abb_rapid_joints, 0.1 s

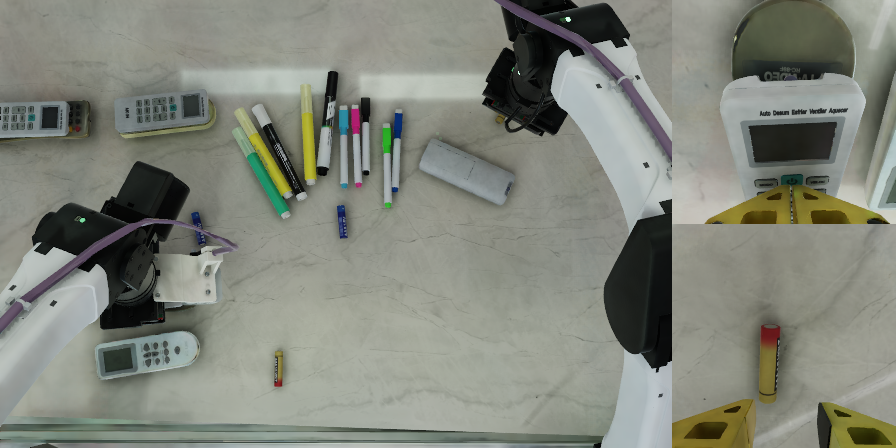R joints 12 131 109 -61 6 43, 461 -225 44, 13 -9 -99, -51 -86 1, 27. L joints -21 90 55 -60 -10 62, 228 249 57, -4 20 -98, -99 -10 2, 0. Camera 151 -1 847, 20 1 -98, 0 -100 -1
T_ROB_R: MoveAbsJ [12.4,130.9,108.7,-61.2,6.4,42.6], vmax, fine, tool0;
T_ROB_R: g_MoveTo 26.8;
T_ROB_L: MoveAbsJ [-21.2,90.4,55.1,-60.2,-10.4,62.5], vmax, fine, tool0;
T_ROB_L: g_MoveTo 0.0;

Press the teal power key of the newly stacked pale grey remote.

T_ROB_R: MoveAbsJ [12.9,134.7,110.1,-59.1,6.7,45.5], vmax, fine, tool0;
T_ROB_R: g_MoveTo 27.7;
T_ROB_L: MoveAbsJ [-21.1,91.3,53.8,-57.8,-10.4,62.5], vmax, fine, tool0;
